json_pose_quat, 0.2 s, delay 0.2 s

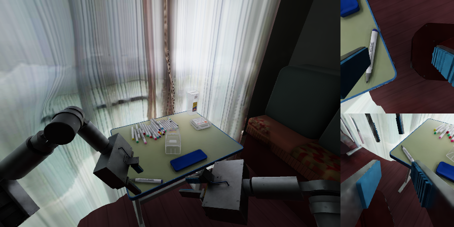R 325 -54 170, 38 75 -54, 89 -45 0, 37. L 382 111 120, 4 -45 -89, -100 -8 0, 74. Base. Camera 51 -1 580, 87 0 -50, 0 -100 0
{"right": {"position": [0.325, -0.054, 0.170], "rotation": [0.252, -0.746, -0.461, -0.409], "gripper": 0.037}, "left": {"position": [0.382, 0.111, 0.120], "rotation": [0.158, 0.715, -0.659, 0.171], "gripper": 0.074}, "base": [0.000, 0.000, 0.000]}

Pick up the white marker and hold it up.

{"right": {"position": [0.325, -0.053, 0.170], "rotation": [0.252, -0.746, -0.461, -0.408], "gripper": 0.036}, "base": [0.012, 0.016, -0.023]}
